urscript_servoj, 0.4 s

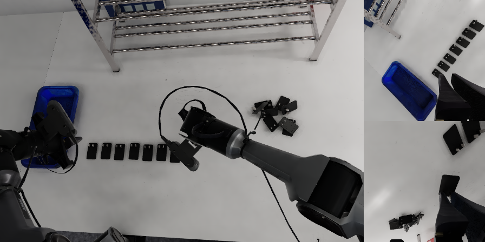R joints 57 125 -104 -17 65 -74, 303 77 78, 30 2 -95, 65 73 22, 16. L joints 42 75 -56 -29 66 108, 259 393 174, 43 -19 -88, -78 -57 -26, 19. Camera 22 20 823, 39 14 -91, 4 -99 -14
servoj([0.9897, 2.1744, -1.8218, -0.2981, 1.1359, -1.2831]) # right
rq_move(213) # right
servoj([0.7266, 1.3020, -0.9748, -0.5067, 1.1448, 1.8783]) # left
rq_move(208) # left

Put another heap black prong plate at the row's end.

servoj([1.1484, 2.2558, -1.9194, -0.4517, 1.1578, -1.7615]) # right
rq_move(250) # right
rq_move(205) # left
